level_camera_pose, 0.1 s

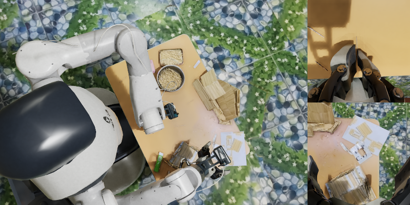R 257 1263 -29, 70 60 40, 50 0 -87, 126. L -15 1420 109, 0 100 0, 38 0 -92, 0. Camera 1431, 0 99 15, 100 0 0
R564816243570560540550500413126 L496855277500600500538500408000

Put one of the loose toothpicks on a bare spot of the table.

L496855278500600500537500407015
